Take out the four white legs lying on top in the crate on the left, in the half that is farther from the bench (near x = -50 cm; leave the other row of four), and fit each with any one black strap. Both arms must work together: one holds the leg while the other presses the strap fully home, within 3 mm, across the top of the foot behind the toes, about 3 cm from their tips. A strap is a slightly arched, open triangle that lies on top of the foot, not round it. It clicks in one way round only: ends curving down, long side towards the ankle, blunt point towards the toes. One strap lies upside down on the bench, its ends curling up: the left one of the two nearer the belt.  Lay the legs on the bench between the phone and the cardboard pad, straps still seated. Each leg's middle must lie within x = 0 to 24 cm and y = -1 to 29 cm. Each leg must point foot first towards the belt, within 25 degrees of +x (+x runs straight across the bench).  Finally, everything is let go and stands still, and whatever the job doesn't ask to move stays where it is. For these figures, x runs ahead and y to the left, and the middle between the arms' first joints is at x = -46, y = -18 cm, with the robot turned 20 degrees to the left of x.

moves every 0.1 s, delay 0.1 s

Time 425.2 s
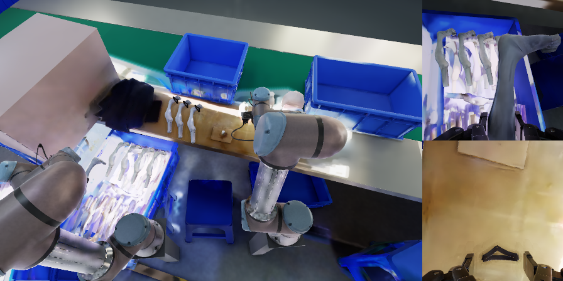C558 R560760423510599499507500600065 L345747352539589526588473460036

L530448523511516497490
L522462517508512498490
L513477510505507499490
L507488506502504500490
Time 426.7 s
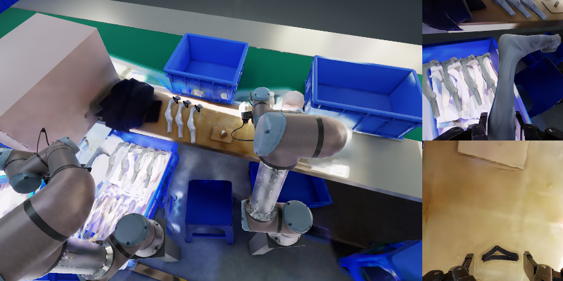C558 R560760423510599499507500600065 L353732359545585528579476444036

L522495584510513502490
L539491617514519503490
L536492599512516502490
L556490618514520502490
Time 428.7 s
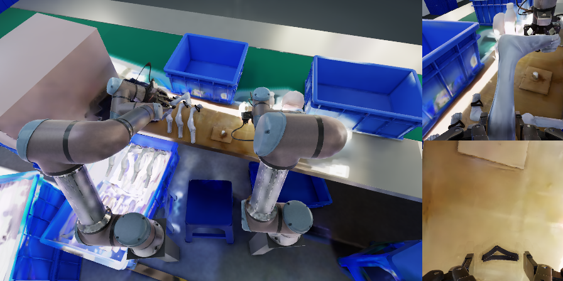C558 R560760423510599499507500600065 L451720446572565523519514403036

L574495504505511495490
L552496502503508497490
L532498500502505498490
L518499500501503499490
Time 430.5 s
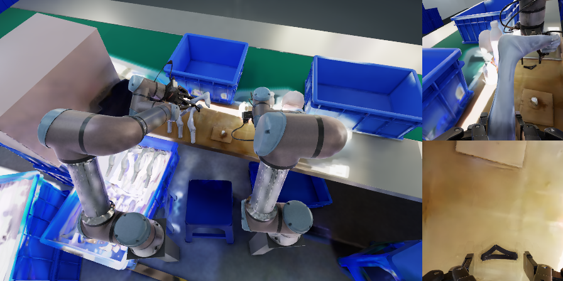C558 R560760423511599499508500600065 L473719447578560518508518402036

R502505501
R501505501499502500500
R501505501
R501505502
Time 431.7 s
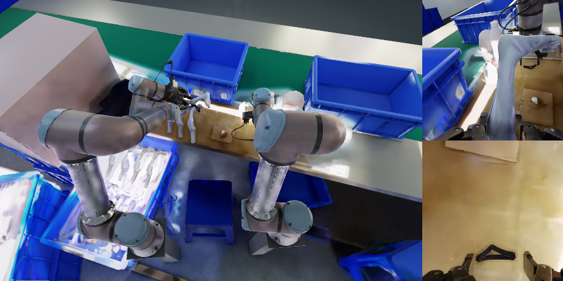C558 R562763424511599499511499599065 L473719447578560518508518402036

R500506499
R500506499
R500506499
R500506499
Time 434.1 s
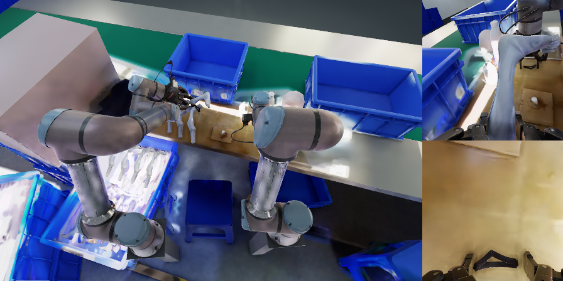C558 R562767425511599500512499599065 L473719447578560518508518402036

R500498499
hold
R500497501
R500497501
R500497501501500500480
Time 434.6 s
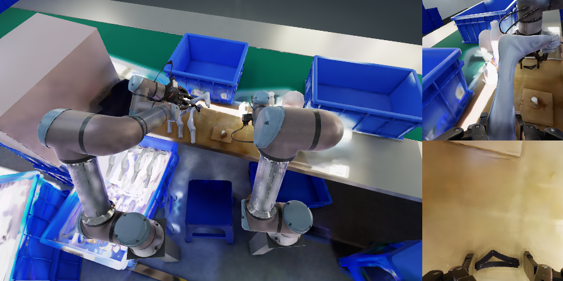C558 R562767424510599499512500599065 L473719447578560518508518402036

R500498500501500500479
R500499500501500500480
hold
R500500499500500500488
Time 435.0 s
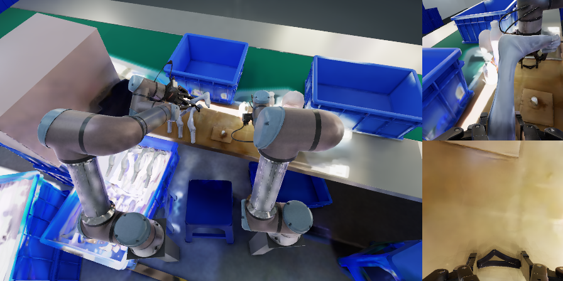C558 R562766425511599499512499599054 L473719447578560518508518402036

R500500500500500500493
R500500500500500500493
R500500500500500500493
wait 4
R500496500
R500492500
R500480500
R500470500
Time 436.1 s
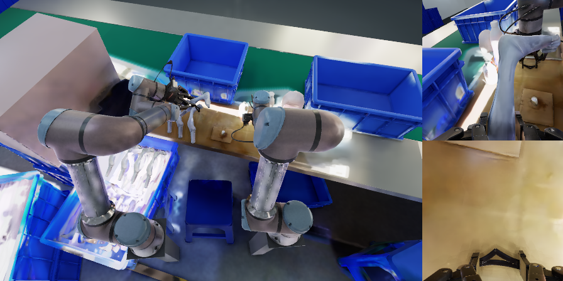C558 R562766424511599500512499599051 L473719447578560518508518402036

R500472501
R500479501
R500487501
R500493501
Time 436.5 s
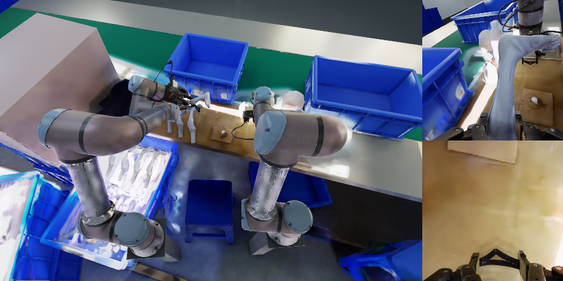C558 R562760424511599500512499599051 L473719447578560518508518402036

R500496501
R500498501
hold
hold
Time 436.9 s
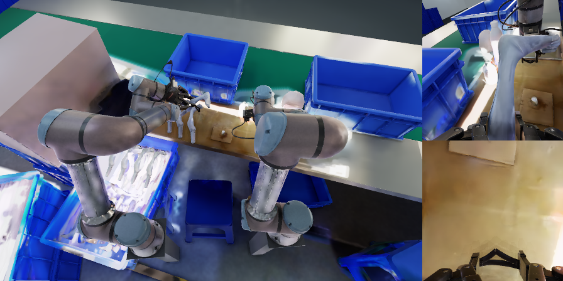C558 R562758424511599500512499599051 L473719447578560518508518402036

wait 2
R498501499499499501490
R494501498498495502490
R487500497497490505490
R478500496496484508490
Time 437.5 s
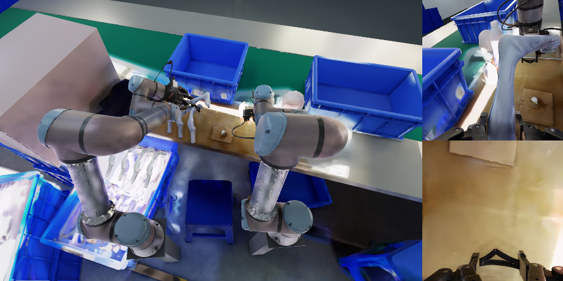C558 R562758425510599499511499599051 L473719447578560518508518402036

R469498494494478512490
R461496492494472516490
R454493491493467519490
R449490490494463522490
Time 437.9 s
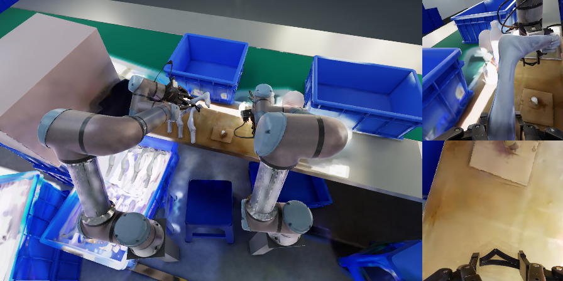C558 R555758423501600496494504600051 L473719447578560518508518402036

R445487489495460524490
R443483488497459526490
R442480488499459528490
R442476488501461528490
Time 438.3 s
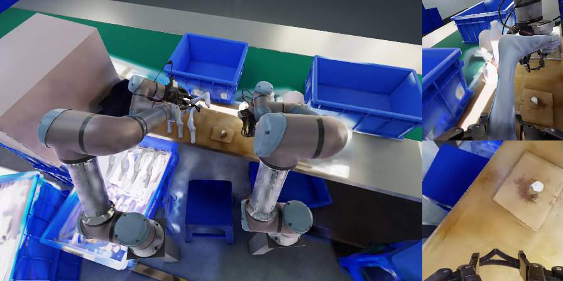C558 R544756422486599490466504594051 L473719447578560518508518402036

R445474488502463528490
R448473489504466527490
R453474491504470525490
R460476493505475522490
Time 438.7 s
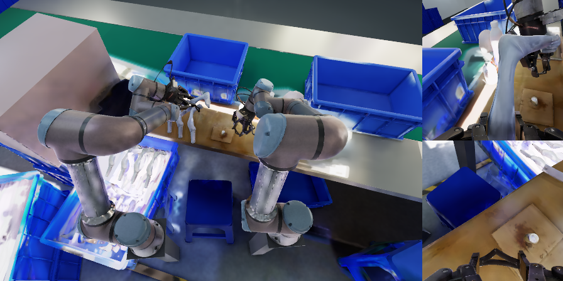C558 R529749419466592483436490576051 L473719447578560518508518402036

R467479494505480518490
R476484496504486514490
R485489497503491509490
R491494498501495505490
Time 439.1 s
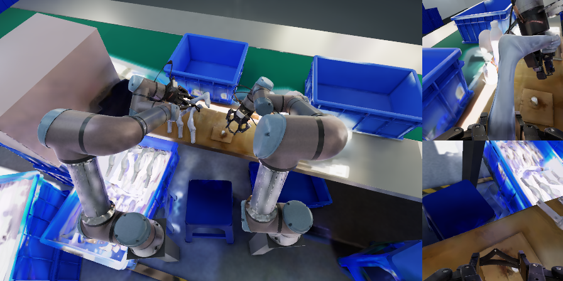C558 R520744418455587480426476563051 L473719447578560518508518402036

R495497499501497503490
R498499499
R499500500
R499500500
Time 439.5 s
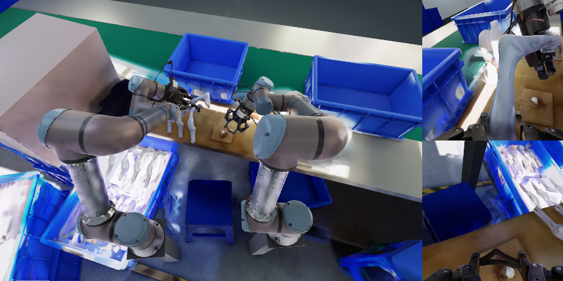C558 R519743418452586480425473560051 L473719447578560518508518402036

hold
R499499499
R495496499501497503490
R489492498502493506490
R482485497504489511490
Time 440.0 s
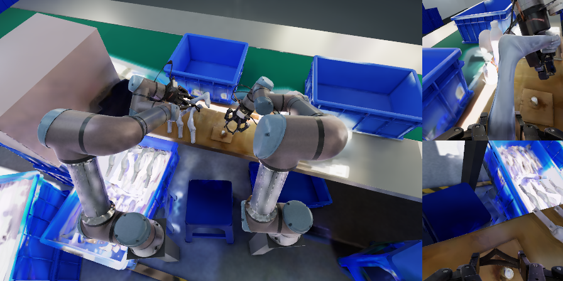C558 R518743418452585479424471559051 L473719447578560518508518402036

R474478497506484516490
R468472496509481520490
R463465497511479524490
R459460497514477527490
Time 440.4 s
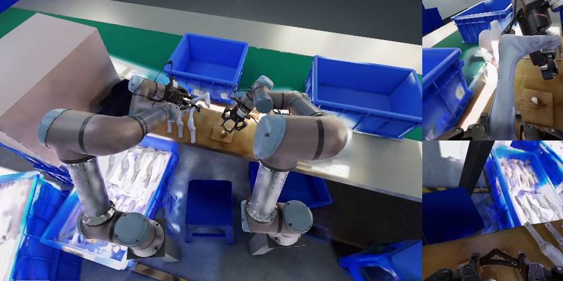C558 R513738417444580477422460548051 L473719447578560518508518402036

R457454498516477530490
R457450499518477531490
R457447501520479532490
R459446503521481532490
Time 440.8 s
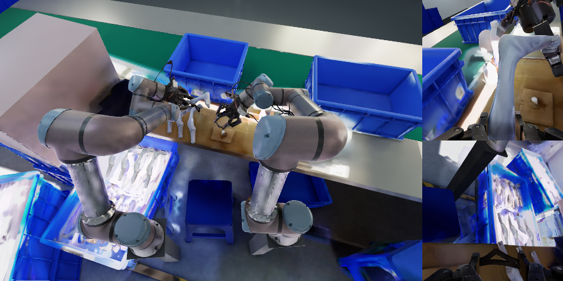C558 R503728417431568475427437526051 L473719447578560518508518402036

R462447504522484530490
R466449505522486528490
R470453506521489526490
R475458506518491522490
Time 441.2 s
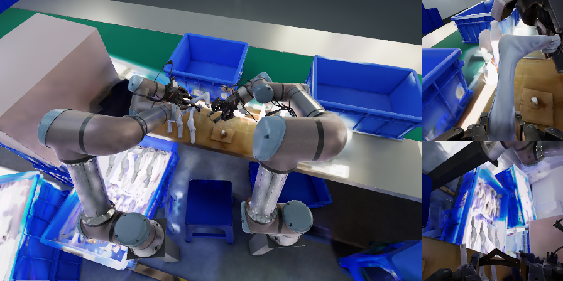C558 R493716418419554476444417503051 L473719447578560518508518402036

R480465506515494518490
R486474505511496513490
R491483503507497508490
R495490502504499505490
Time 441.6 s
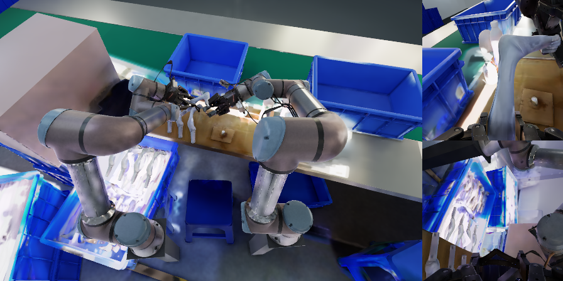C558 R488707419413544477458410488051 L473719447578560518508518402036

R497495501502499502490
R499498501
R499499500
hold
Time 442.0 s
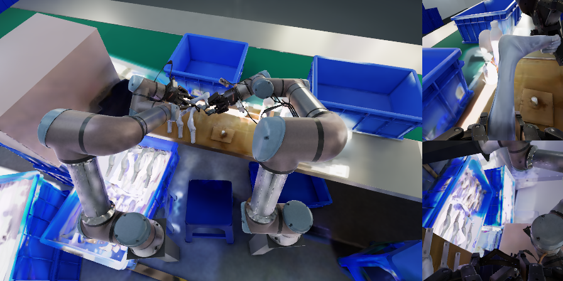C558 R487705420412542478460409485051 L473719447578560518508518402036

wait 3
R500501505
R499501510
R498500515
R498501514
R498501515
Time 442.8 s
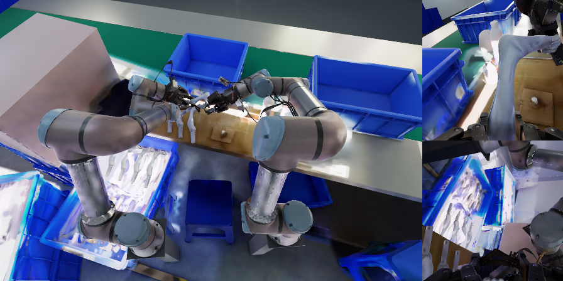C558 R487705421412542478460410485051 L473719447578560518508518402036

R498501514
R497501514
R497501513
R498501512
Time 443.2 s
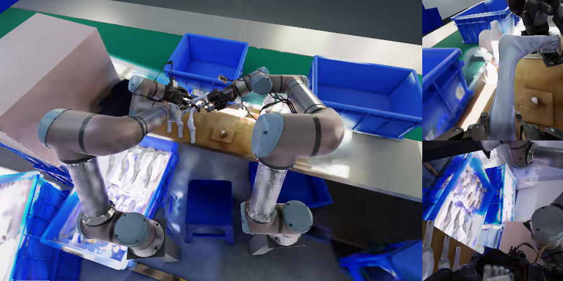C558 R487705425412543477460410485051 L473719447578560518508518402036

R498501511
R498501511
R498501510
R498500509
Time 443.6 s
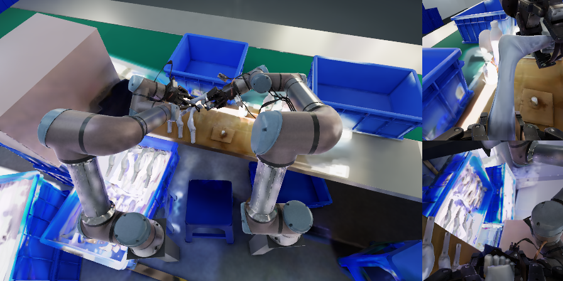C558 R486705428412543477460410485051 L473719447578560518508518402036

R499500508
R499501507
R499501506
R499501506
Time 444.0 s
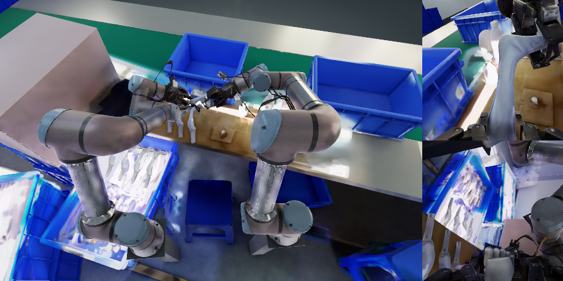C558 R486705430412543477460410485051 L473719447578560518508518402036

R499501505
R499501505
R499501505
R500501504
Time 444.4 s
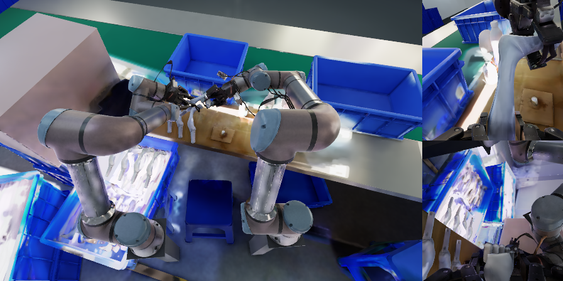C558 R486705431412543477460410485051 L473719447578560518508518402036

R500501504
R500501504
R500501504
R501501505
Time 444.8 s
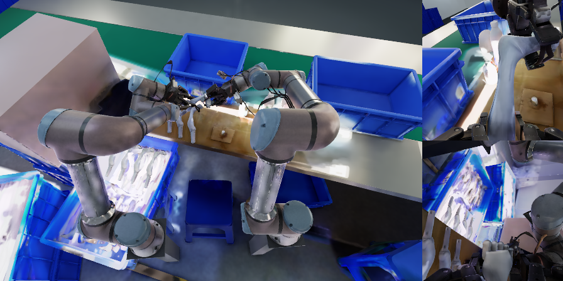C558 R486705432412543477460410485051 L473719447578560518508518402036

R501501505
R501501505
R501501504
R501501503
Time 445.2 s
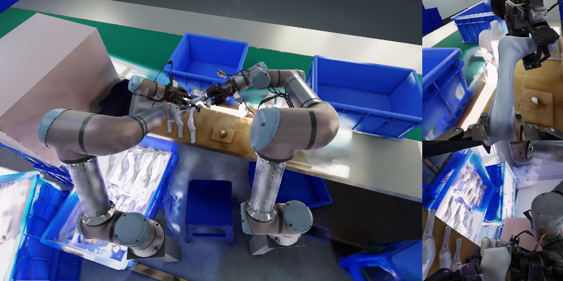C558 R486704433412542477460410485051 L473719447578560518508518402036

R501501502
R501501502
hold
hold
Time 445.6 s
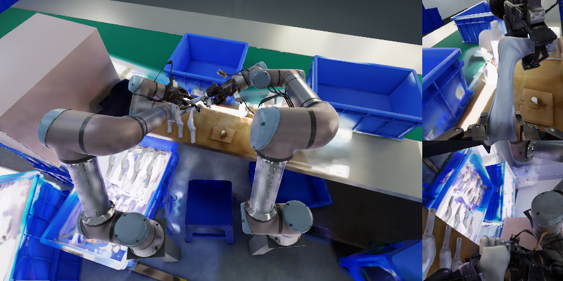C558 R486705433412542477460410485051 L473719447578560518508518402036

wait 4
R501501500
R502503501
R503505502
R504507502501499500490
R506505502
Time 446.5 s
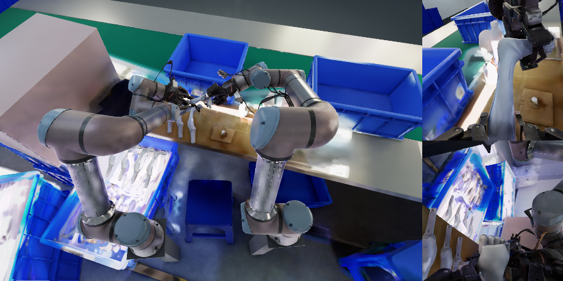C558 R486705434412542477460409485051 L473719447578560518508518402036

R507503502
R506501501
R507499501
R507498501
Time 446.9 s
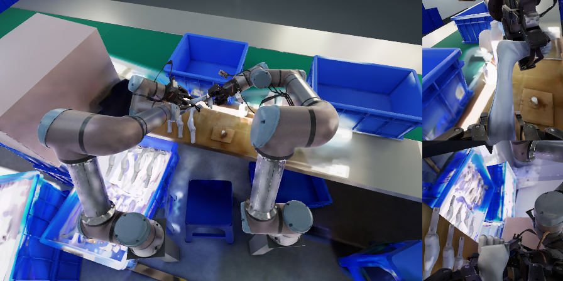C558 R488706434412542477460410484051 L473719447578560518508518402036

R507498501
R507497502
R507497502
R500500500 L498501500
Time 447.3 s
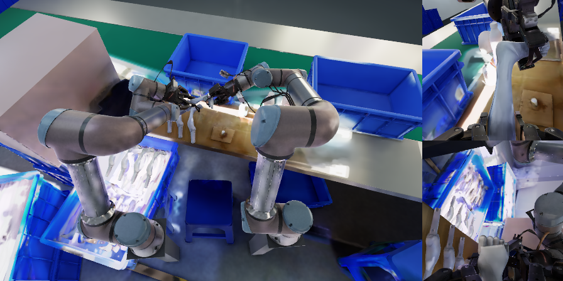C558 R489706434412542477461409484051 L474718447578560517508518402036

R500500500 L497502500
L497502501
L497502501
R500500499 L497502500
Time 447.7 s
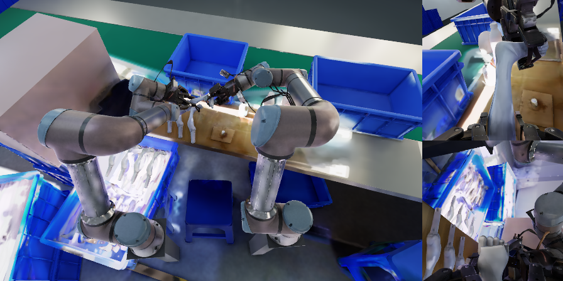C558 R489706434412542477460410484051 L474718447578560517508518402036

R501501499 L498502500
R502500499 L498502500
R503500500 L498502500
R504499500 L498502500
R505499500 L498502500
R504499500 L498502500
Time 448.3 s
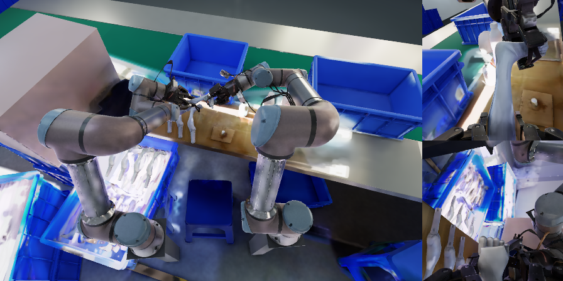C558 R489706434412542477461409484051 L474718447578560518508518402036

R505498501 L498502500
R505498501 L498502500
R505497502 L498502500
R505497502 L497503501
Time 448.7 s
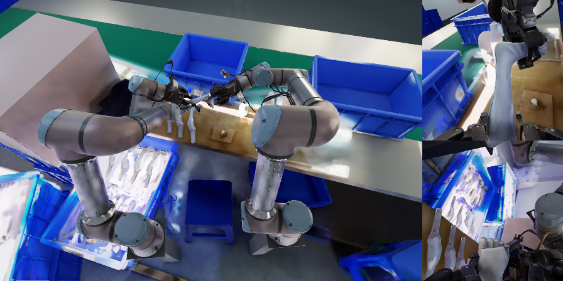C558 R490706434412542477461409484051 L474718447578560518508518402037

R505497502 L497503501
R505497502 L497503501
R500500500 L497504501
L497504501
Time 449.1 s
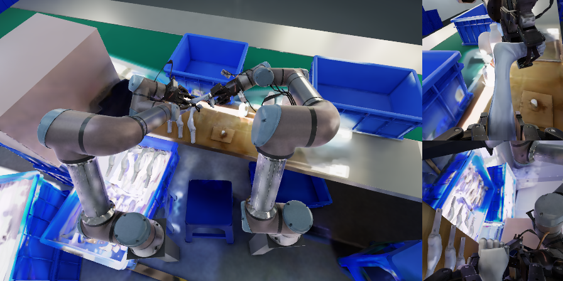C558 R490705434412542477461409484051 L474718447578560517508518402037

L497504501
L497504501
L497504501
L497503500
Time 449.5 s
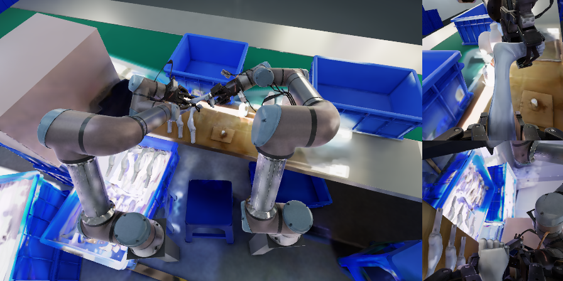C558 R490706435412542477460410484051 L474718447578560518508518402037

L497503500
R499499499500500500516 L497503500
R499499499500500500516 L497503500
R499499499500500500516 L497503500
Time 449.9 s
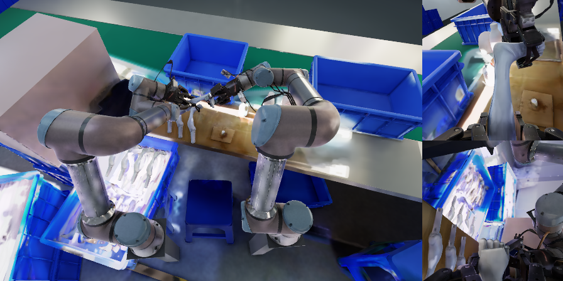C558 R490706435412542477460410484051 L474718447578560518508518402037

R499499499500500500516 L498503500
R500499499500500500515 L498503500
hold
hold
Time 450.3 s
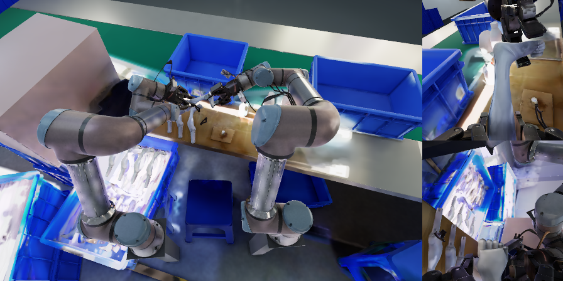C558 R490706435412542477461410484067 L473718447578560518508518402037

hold
hold
hold
hold
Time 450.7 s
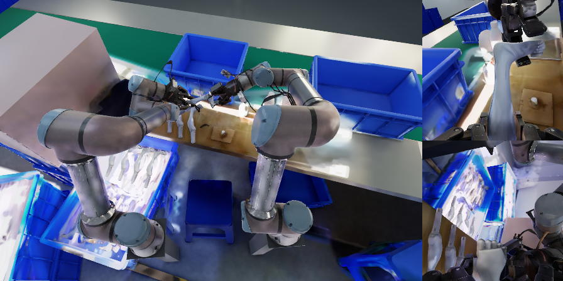C558 R490706434412542477461410484067 L473719447578560518508518402037

hold
R505498502
R510495503
R515493505
R519490507
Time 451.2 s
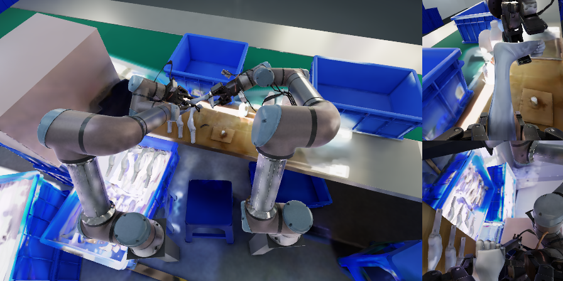C558 R491705434412542477461409484067 L473719447578560518508518402037

R516492506
R517491506
R518491506
R519490507
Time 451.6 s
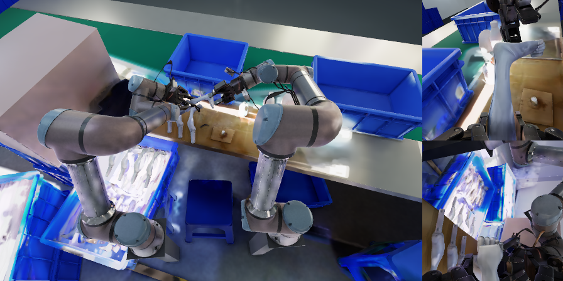C558 R495703435412542477461409484067 L473719447578560518508518402037

R521490507
R517492506
R518483506
R518475507
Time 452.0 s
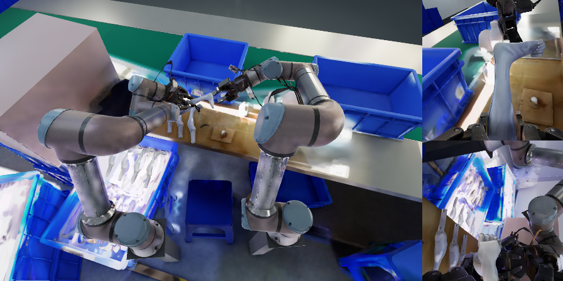C558 R500701437412542477461410484067 L473719447578560518508518402037

R520466507
R521459507
R517466506
R512476504
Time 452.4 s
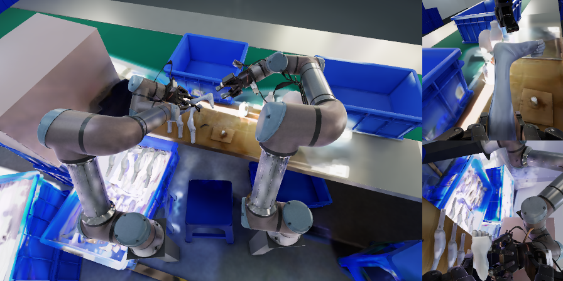C558 R504694438412542477461409484067 L473719447578560518508518402037

R507486503
R504493502
R502496501
R501498501
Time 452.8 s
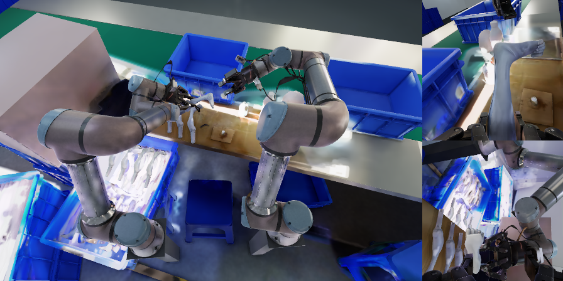C558 R506689438412542477461409484067 L473719447578560518508518402037

hold
hold
hold
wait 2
R501504499495503498460 L496498500494495500490
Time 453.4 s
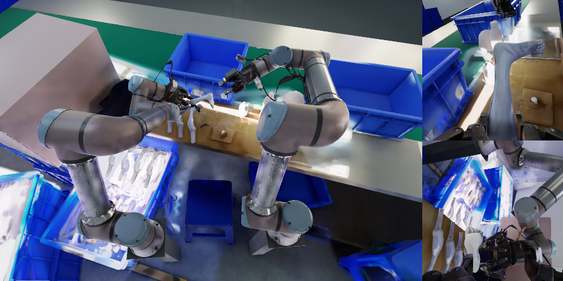C558 R507689439412542477461410484067 L473719447578560518508518402037

R501507498491507497460 L492496499487489500490
R502511495487510495460 L488495499481484500490
R503513493484512494490 L485494499477481501490
R503516492483513493464 L483494498476479501490
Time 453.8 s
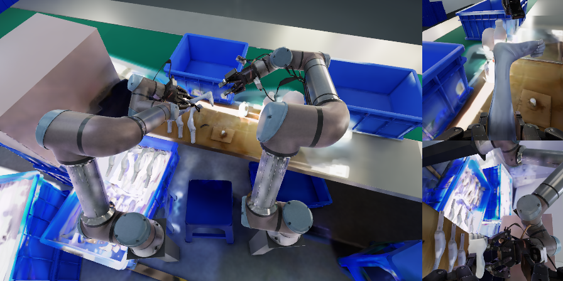C558 R507690438412543478459410489059 L472718447577562518513512402037

R504518491482514493481 L483494498475479501490
R504520490482514493500 L482494497474478501490
R503521490482514493500 L483494497474478501490
R502522490482514493500 L483494497474478501490
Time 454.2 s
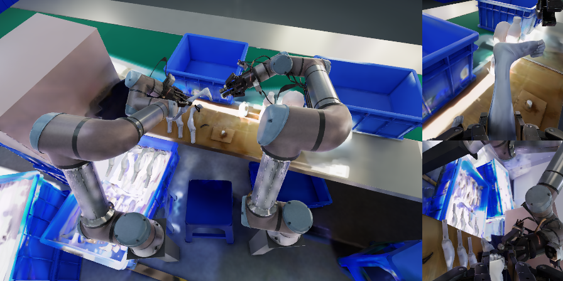C558 R508694436413545482453412509025 L468717446572567517532490406037

R502523490482514493500 L484494497474478501490
R501518492486511494500 L487495498480483501490
R500518492486511494500 L488496498481484500490
R500519492486511494500 L488496498481484500490
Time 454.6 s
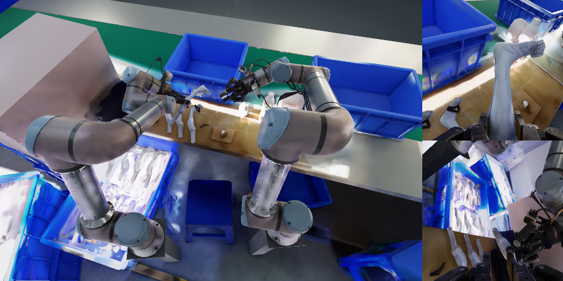C558 R508699434413547485451417526023 L464715446569571515548472417037

R500516494488509495500 L490497498484486500490
R499518494487509495500 L489497498482485501490
R498520494487510495500 L489496498481484501490
R498517495489508496500 L490497498484487501490
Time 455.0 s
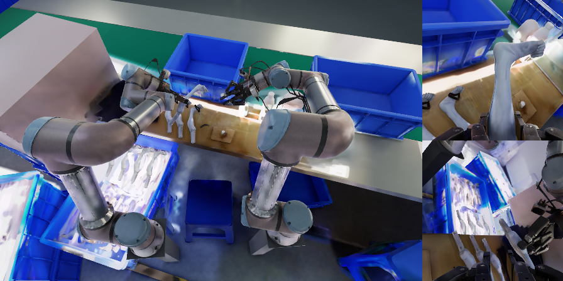C558 R508703433414549487450423539023 L462714445566574513557461428037

R496519495488509495500 L490497498483486501490
R496520496487510495500 L490497497482485501490
R496518496488509495500 L491497498484486501490
R495519497488509495500 L491497497483485501490
